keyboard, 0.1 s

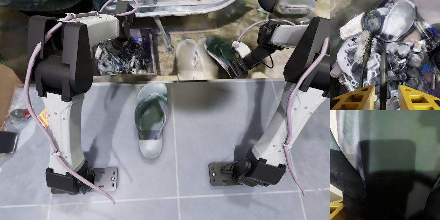R 359 649 406, -13 99 11, 85 6 52, 72. L -206 590 472, -37 85 37, 71 0 71, 23. Camera 719, 2 95 30, 100 -2 0

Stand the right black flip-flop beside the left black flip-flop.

R> a3 r8 e1 x41 L> d1 r3 s1
